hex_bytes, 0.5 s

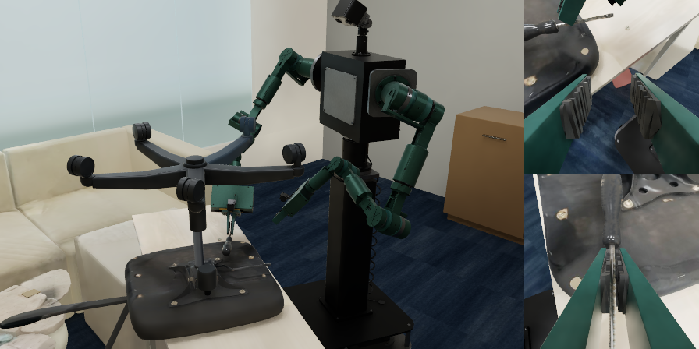R -113 814 1654, -5 71 -70, -100 -2 5, 6. L 58 774 1676, -63 75 21, 32 0 95, 35. Camera 928, 0 34 94, 100 0 0

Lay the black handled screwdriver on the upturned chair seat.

82D7699FD9117F66F8FFF8008008008008008008F4
